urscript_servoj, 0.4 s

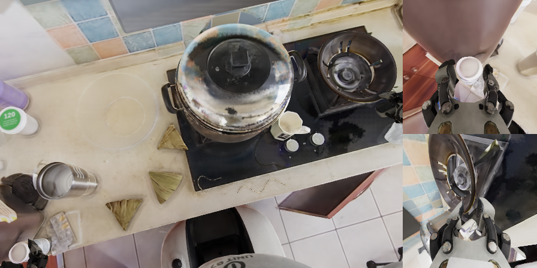R joints -125 -28 134 -94 42 36 31, 390 -583 122, 69 5 -72, -70 -20 -68, 29. L joints -5 32 62 -126 -4 34 40, 217 544 95, 75 51 -43, 57 -82 0, 59. Camera 248 24 863, 23 -6 -97, -24 -97 0
servoj([-2.1877, -0.4804, 2.3339, -1.6324, 0.7373, 0.6329, 0.5421]) # right
rq_move(193) # right
servoj([-0.0957, 0.5546, 1.0875, -2.2046, -0.0683, 0.6005, 0.7067]) # left
rq_move(129) # left

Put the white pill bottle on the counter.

servoj([-2.3055, -0.5564, 2.5544, -1.7390, 0.6794, 0.7256, 0.6489]) # right
rq_move(191) # right
servoj([0.0146, 0.6304, 1.0027, -2.3144, -0.0268, 0.6204, 0.6920]) # left
rq_move(182) # left
